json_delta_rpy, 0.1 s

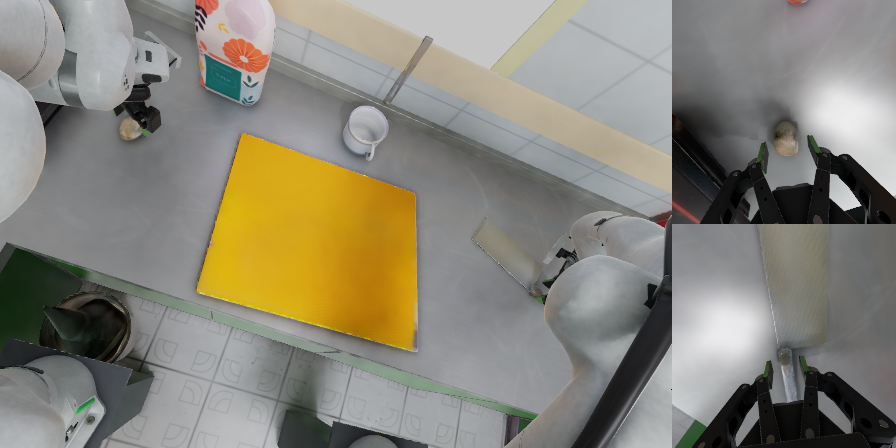R 475 -646 30, 0 0 -100, 91 -42 0, 48. L 535 378 29, 0 0 -100, -31 -95 0, 68. Camera 137 58 848, 37 -17 -91, 24 -93 27

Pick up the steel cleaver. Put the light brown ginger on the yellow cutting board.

{"right": {"position": {"x": -0.2, "y": 0.2, "z": -3.3}, "grip": 0.54}, "left": {"position": {"x": -0.6, "y": -0.5, "z": -3.0}}}
